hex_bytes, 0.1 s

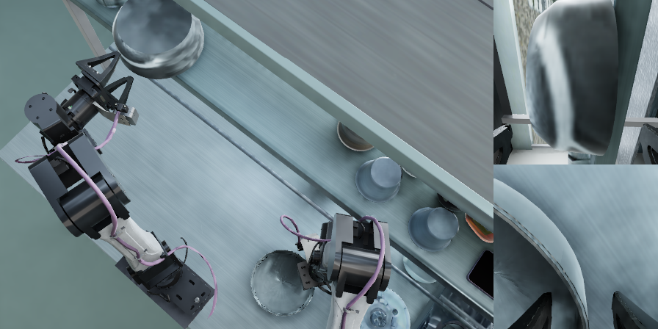R 173 1270 99, -10 99 -4, 96 11 26, 41. L -258 846 478, 64 -1 76, 3 100 -2, 90. Camera 1305, 0 95 31, 100 0 0

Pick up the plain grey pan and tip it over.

8017FF7FB8008008008F07FC7FF801800800800000
